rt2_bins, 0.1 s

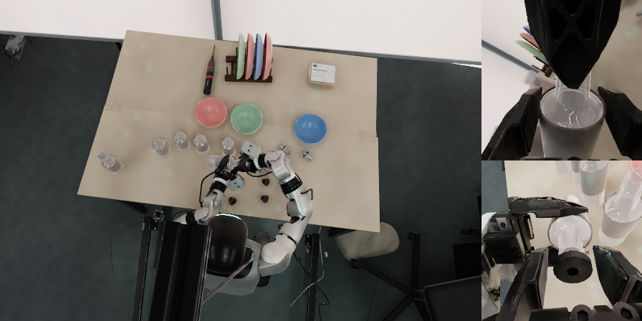R 325 15 153, 0 78 -62, 93 -23 -28, 42. L 335 43 126, 95 -25 -20, -31 -55 -77, 53. Camera -32 -43 1367, 29 4 -96, 15 -99 0

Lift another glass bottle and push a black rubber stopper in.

0 128 128 128 128 128 128 123 128 128 128 128 128 127 123
